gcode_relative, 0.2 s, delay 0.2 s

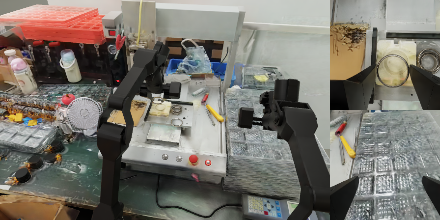R 346 -222 282, 75 -1 -66, -1 -100 0, 86. L 452 158 252, 43 1 -90, 3 -100 0, 43. Camera -266 -5 778, 77 14 -62, 18 -98 0

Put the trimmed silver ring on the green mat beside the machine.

T2 G91 G1 X-8.8 Y8.1 Z15.6 A0.2 B-1.1 C1.0 S38.3
